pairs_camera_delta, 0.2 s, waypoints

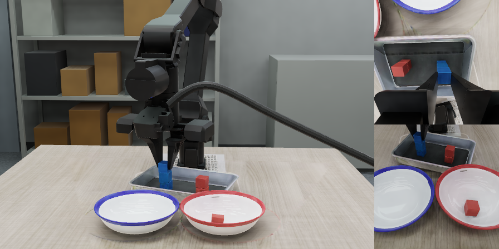R -42 76 919, 1 97 25, -92 -9 39, 16. Camera 342, 0 -97 -23

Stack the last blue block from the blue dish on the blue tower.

position x=+0 y=+0 z=+1 rotation rx=+0.1 ry=+0.0 rz=+0.0 grip=-6
